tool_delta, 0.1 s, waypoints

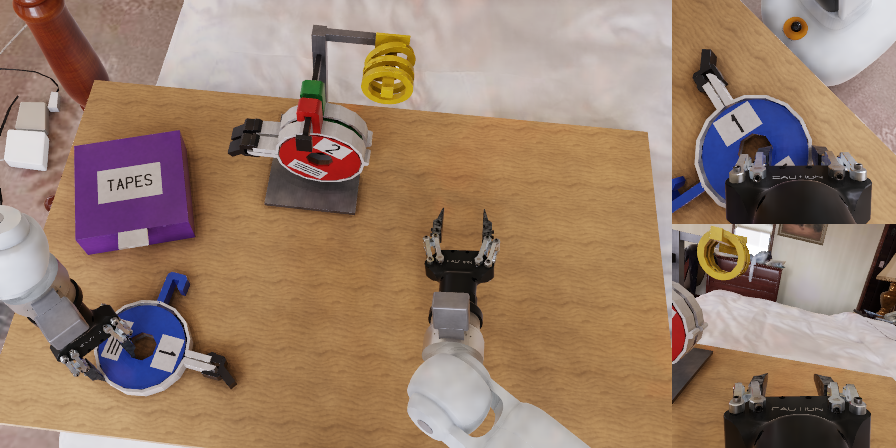R 187 869 443, 18 26 95, 97 -19 -13, 59. L -316 957 241, 17 97 -19, -74 0 -67, 48. Camera 1072, 0 90 44, 100 0 0

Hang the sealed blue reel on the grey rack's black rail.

R504499499501501500502 L500501501500501501457
